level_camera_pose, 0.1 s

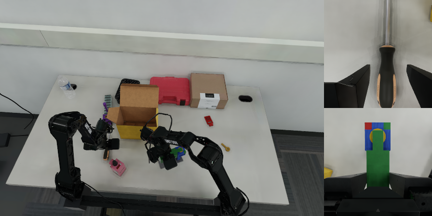R 55 991 365, 24 97 7, 34 -1 -94, 38. L -304 1078 439, -1 97 25, 100 0 3, 44. Camera 1136, 2 84 55, 100 -2 0
R514748341524597507534499406038 L424770360499597525600500503044

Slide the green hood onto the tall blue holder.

R514747341524597508534499406062 L424771360499597525600500503044
